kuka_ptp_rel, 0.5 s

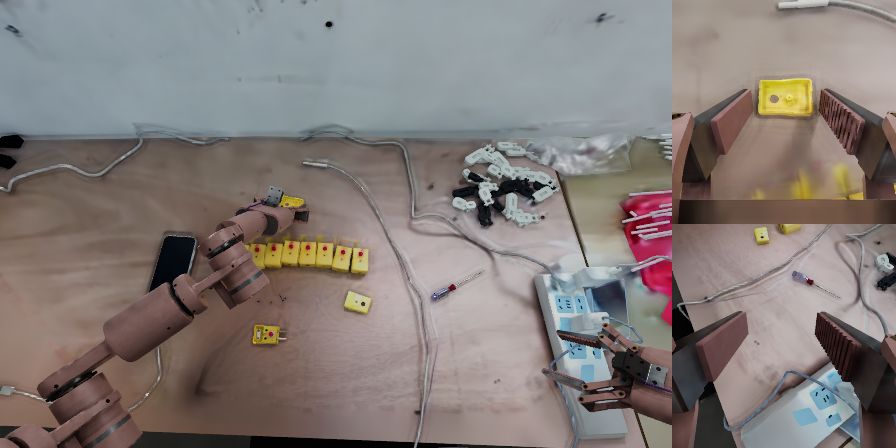R joints -101 54 138 -134 94 103 -28, 332 -317 154, 31 56 -77, 88 -47 1, 58. L joints -128 -103 125 -59 7 62 -44, 641 155 20, 58 -13 -80, -22 -98 0, 60. Camera 266 -5 787, 40 6 -92, 5 -100 -4

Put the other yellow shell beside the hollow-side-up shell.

R: GRIP(59.2)
L: PTP_REL {A1 0.01, A2 0.52, A3 0.05, A4 -5.17, A5 -0.78, A6 4.74, A7 0.80}
L: GRIP(62.2)
